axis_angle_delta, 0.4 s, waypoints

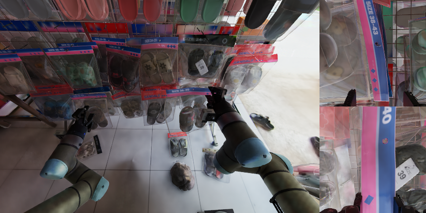R 535 -276 781, 98 -1 -18, 18 -1 98, 39. L 551 352 631, 99 -1 -13, 13 0 99, 62. Camera 167 -13 1150, 61 -5 -79, -5 -100 2

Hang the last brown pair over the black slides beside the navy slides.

right position: 2.9 -6.4 13.2; rotation: -0.05 -0.95 0.30 2.3; gripper: 0.0
left position: 0.0 0.0 0.0; rotation: -0.08 -0.91 -0.40 0.1; gripper: 6.2
